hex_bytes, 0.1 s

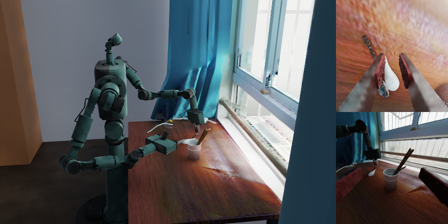R 36 697 1500, 70 1 72, 72 0 -70, 86. L 202 827 1892, 18 98 -5, 44 -13 -89, 19. Camera 889, 0 34 94, 100 0 0

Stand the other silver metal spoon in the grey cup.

80080080080080080000083277280E84B7A76E6C79
